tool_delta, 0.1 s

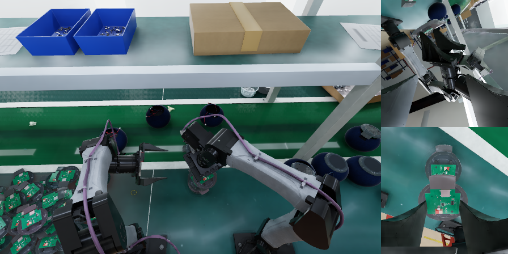R 52 631 295, -17 94 28, 85 0 53, 57. L -91 557 293, 89 40 22, -1 -46 89, 86. Camera 799, 0 77 63, 100 0 0

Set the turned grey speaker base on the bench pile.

R517499531501504501485 L500500500500500500501
